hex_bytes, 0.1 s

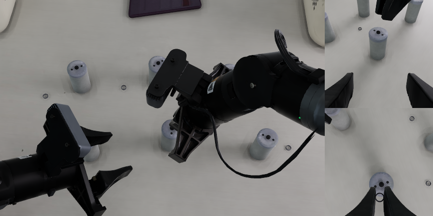R 46 587 284, -38 91 20, 45 -1 89, 12. L -59 603 230, 74 52 42, 50 -1 -86, 61. Camera 701, 3 89 46, 100 -3 0

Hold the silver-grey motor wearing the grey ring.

7D781D7EA85C80275EE4F81D7FD8C28018548025F8
